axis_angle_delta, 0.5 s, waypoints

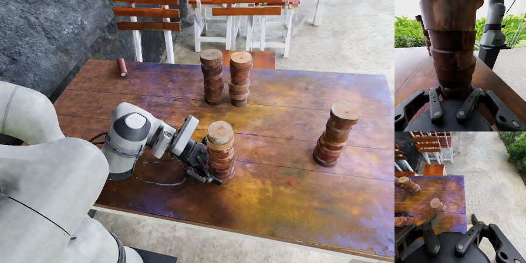R 349 -347 402, 50 -2 -87, -2 -100 1, 88. L 329 89 17, -17 -89 -42, -98 19 0, 74. Camera -97 -1 707, 62 22 -75, 23 -97 -10

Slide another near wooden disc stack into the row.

left position: 15.3 13.5 0.2; rotation: -0.06 0.02 1.00 13.8; gripper: 3.4
